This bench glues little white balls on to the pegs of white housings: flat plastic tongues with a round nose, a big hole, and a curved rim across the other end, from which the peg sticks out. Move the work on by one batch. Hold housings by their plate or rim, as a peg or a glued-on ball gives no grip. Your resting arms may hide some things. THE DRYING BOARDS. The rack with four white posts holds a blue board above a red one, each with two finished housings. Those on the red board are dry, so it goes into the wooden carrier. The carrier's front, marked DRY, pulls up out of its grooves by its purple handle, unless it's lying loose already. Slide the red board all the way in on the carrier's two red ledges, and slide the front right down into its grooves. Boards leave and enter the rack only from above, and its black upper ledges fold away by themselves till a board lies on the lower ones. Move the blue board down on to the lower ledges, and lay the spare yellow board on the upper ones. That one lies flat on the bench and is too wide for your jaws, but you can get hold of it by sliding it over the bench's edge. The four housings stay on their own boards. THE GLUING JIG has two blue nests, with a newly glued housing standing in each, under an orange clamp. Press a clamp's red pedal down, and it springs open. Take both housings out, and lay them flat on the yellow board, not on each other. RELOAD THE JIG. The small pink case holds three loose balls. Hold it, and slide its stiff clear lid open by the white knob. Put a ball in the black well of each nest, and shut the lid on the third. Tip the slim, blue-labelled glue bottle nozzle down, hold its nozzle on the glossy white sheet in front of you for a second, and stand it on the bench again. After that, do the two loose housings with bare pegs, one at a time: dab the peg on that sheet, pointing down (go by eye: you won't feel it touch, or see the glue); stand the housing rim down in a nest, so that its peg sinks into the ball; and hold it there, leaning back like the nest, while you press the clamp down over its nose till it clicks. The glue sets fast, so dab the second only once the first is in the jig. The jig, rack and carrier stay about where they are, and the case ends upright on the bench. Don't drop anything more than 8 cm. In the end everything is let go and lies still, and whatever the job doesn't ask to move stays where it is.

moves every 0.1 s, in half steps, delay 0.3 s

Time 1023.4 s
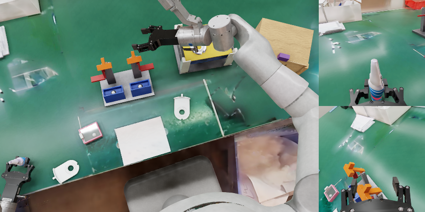C577 R482706352411543517533534588070e597678284 L382751262509524597600500490028e407668175

hold
hold
hold
R476516504502500501460 L499500502500500500540
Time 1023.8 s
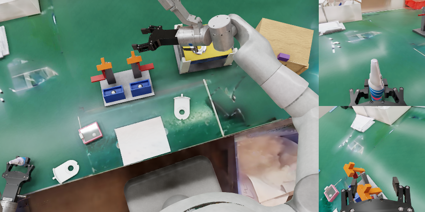C577 R482706352411543517533534588070e597678284 L381751262509524597600500490028e408670175

R450532508502500501460 L499500502500500500540
R456526503500500500460 L499498502500500500539
R467530501500500500466 L501498502500500500520
R471542507500500500478 L501498502500500500506
R480534499498500499491 L501492473
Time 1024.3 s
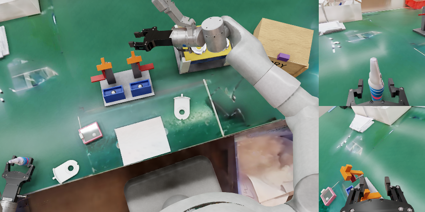C577 R476710353411543517533534588034e592679285 L381752262509524597600501490058e408669175

R490510499 L498484444
L496488445500502500500
L523480467500510508500
L547468477502518517500
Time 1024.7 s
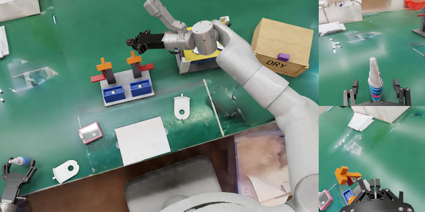C577 R472716354411543517534534588003e587680286 L381750259509524597600501490070e407668174

L544472483501516513500
L548474490500516515500
L562470494501522521500e491454485
L549472496500518515500e495464486
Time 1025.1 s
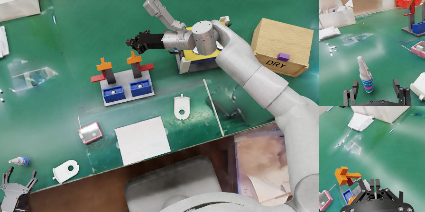C577 R472716354411543517534534588003e587681286 L386745252515524596598509482070e405661171

L548478505502518517500
L564482509502526523500
L543484509503516513500
L540486513500516515500
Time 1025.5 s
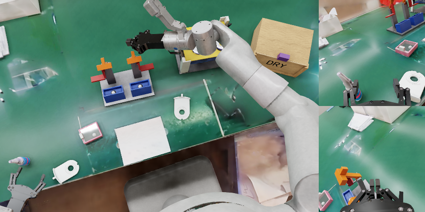C577 R472716354411543517534534588003e587681286 L397741251525527593593521469070e404653169

L560490516500524523500
L566482524504528526500
L568484524504528526500
L568482526503528528500
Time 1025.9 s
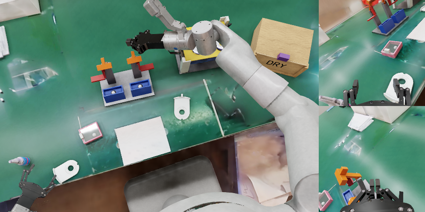C577 R472716354411543517534534588003e587681286 L406739252534530589585532457070e403649168

L567484528503530528500
L567484530505530526500
L567484530505528526500
L569484529504528526500
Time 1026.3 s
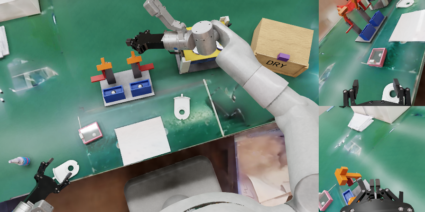C577 R472716354411543517534534588003e587681286 L421738256546539580563549440070e402643169

L569486529504530526500
L568486531505530526500
L570486533505530526500
L572486533505530526500
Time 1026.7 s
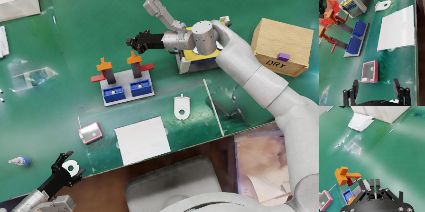C577 R472716354411543517534534588003e587681286 L435737260554548570539559429070e402641169

L569486535505530526500
L569488535505528526500
L569488535505528526500
L572488533504530526500
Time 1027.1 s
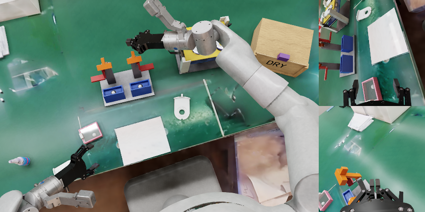C577 R472716354411543517534534588003e587681286 L448736265557558558510565425070e402644170

L571486537505530526500
L570486539506530524500
L571488537506530524500e506560557
L573488538506530524500e508558570
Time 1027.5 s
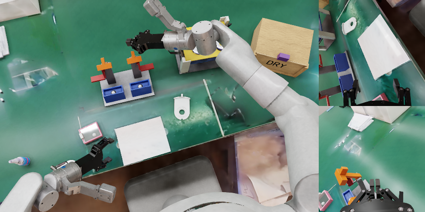C577 R472716354411543517534534588003e587681286 L460737269556568547484565426070e402652173

L571490535505530526500
L573492538505530526500
L573492536504530526500
L571494537504530524500
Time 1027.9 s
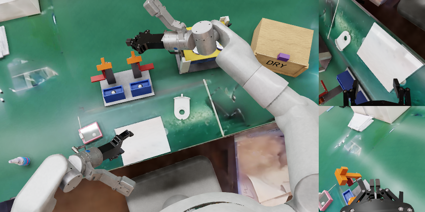C577 R472716354411543517534534588003e587681286 L474736276549579536453559434070e404666185

L570496539504530524500
L569500537504530526500e539510618
L571498537504530526500e540490624
L564500540505530528500
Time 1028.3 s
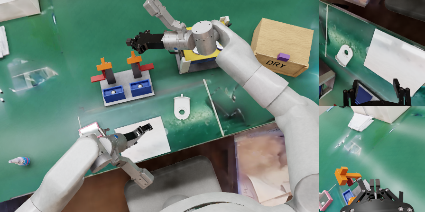C577 R472716354411543517534534588003e587681286 L487737282539588528430548448070e411677204

L563502542505530528500
L566506540503530528500e564462616
L565508542501530527500e568444617
L533502533504520518500
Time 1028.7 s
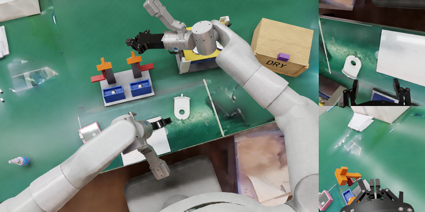C577 R472716354411543517534534588003e587681286 L500738289527594522412533465070e420677227

L531510533504516516500
L532520537501518519500e560458563
L540516535502520517500e563444566
L521512539504514516500
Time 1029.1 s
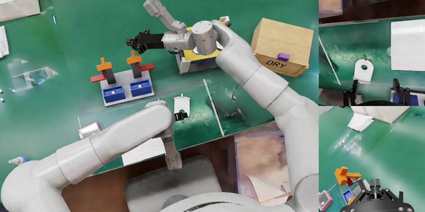C577 R472716354411543517534534588003e587681286 L510739295517597519404520481070e431671244

L520514528501512511500
L517512521500510508500e540468529
L514510518502506507500e534462528
L507504520504506507500
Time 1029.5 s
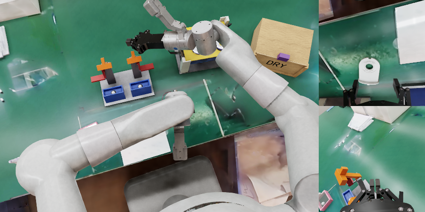C577 R472716354411543517534534588003e587681286 L515743302507598519401509492070e442664254

L507506512501504504500
L508504510499504504500
L508504508e522480512
L510504509501504502500e522478512
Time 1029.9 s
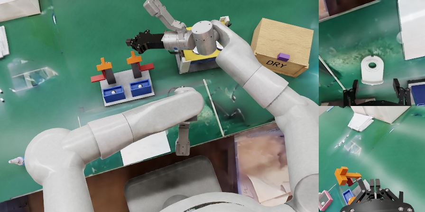C577 R472716354411543517534534588003e587681286 L518746306503598519400504498070e449659259

L505502512503504505500
L507502506
L503500503
hold
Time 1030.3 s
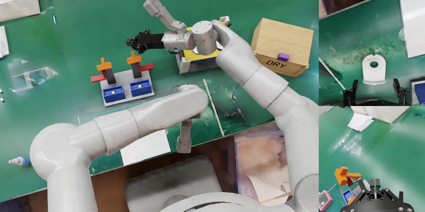C577 R472716354411543517534534588003e587681286 L520747308501598519400501501070e453657261

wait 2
L501520504
L502536509
L500540506
L501532504
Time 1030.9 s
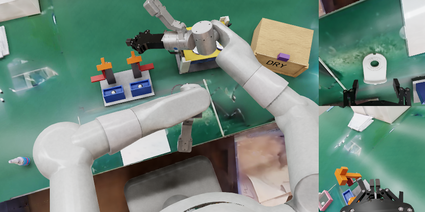C577 R472716354411543517534534588003e587681286 L520748309501598519400500501070e455657261

L501520502
L502518499
L502516501
L502516501
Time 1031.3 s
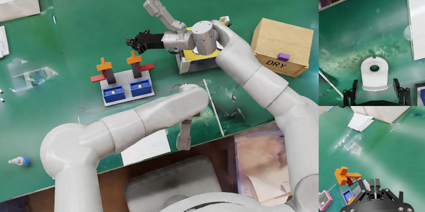C577 R472716354411543517534534588003e587681286 L520754310501598519400500501070e457659261

L502514501
L502514499
L502514499
L502514501
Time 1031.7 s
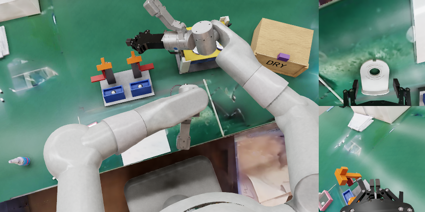C577 R472716354411543517534534588003e587681286 L520757311501598519400500501070e458661261

L502510501e504520493
L502504499e502516494
L505502495
hold
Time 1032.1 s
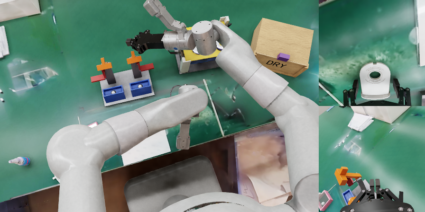C577 R472716354411543517534534588003e587681286 L520759311501598519400500501070e459662260

hold
L502500499500498500460
L502498499500498500460
L502498499500500500460
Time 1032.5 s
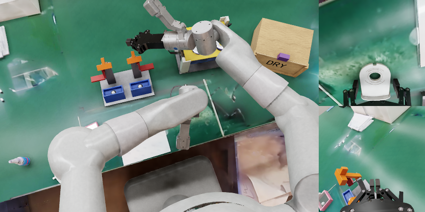C577 R472716354411543517534534588003e587681286 L520760311500598519400500501070e459664260

L504500499500500500460
L502500499500500500460
L502500501500500500460
hold
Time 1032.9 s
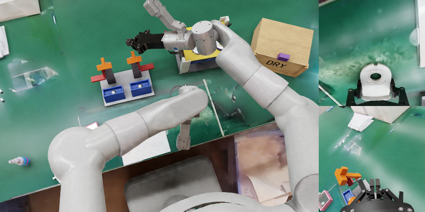C577 R472716354411543517534534588003e587681286 L520760311500598519400500501054e459664260

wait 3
L497470495497496495490
L494442490494490490490
L486450492494484484490
L483476487492480481490
L475492479489476479490
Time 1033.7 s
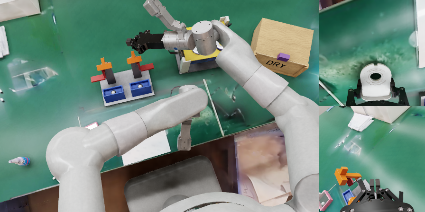C577 R472716354411543517534534588003e587681286 L520756310502599517400502498054e457664259

L478494475488474476490
L474496474488474476490e437498473
L476496473488474474490e439498472
L469496477488474476490
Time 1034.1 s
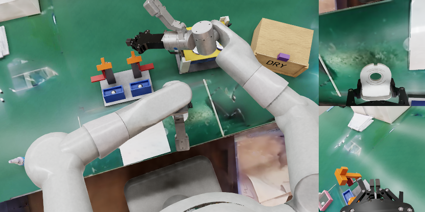C577 R472716354411543517534534588003e587681286 L517751307512599512402513485054e448662257

L471496476488472476490
L476496475488472476490
L476496473486472476490
L476496475488472474490
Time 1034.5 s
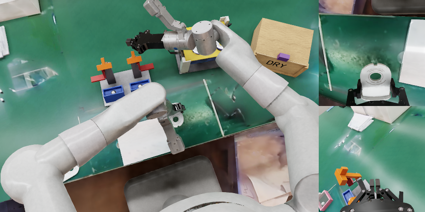C577 R472716354411543517534534588003e587681286 L511750301529595507412530463054e434663250

L474496474488472474490
L474498472486474476490
L474496474488474476490
L474496474488472476490
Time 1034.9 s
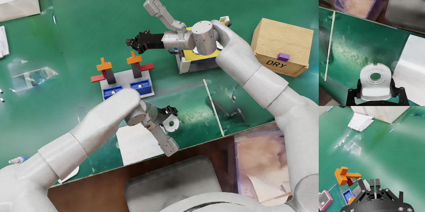C577 R472716354411543517534534588003e587681286 L507749296545589506428540444054e424666240

L474498474486472476490
L474498474486474476490
L474496472488474476490
L474496472488472476490
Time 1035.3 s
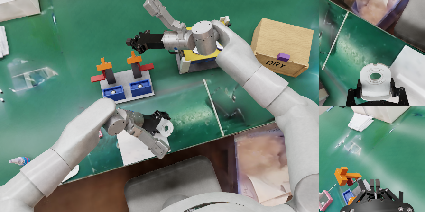C577 R472716354411543517534534588003e587681286 L502749291559580508448545427054e416669229

L474496472488472476490
L474498474486472476490e478492451
L474498472486474476490e479492453
L473500470488474476490
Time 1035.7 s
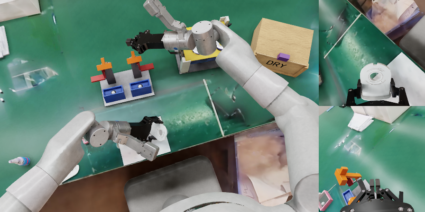C577 R472716354411543517534534588003e587681286 L498748287569571513469546417054e411670219

L475500471488474476490
L474498472486474476490
L474498472486472476490
L472498472488472476490
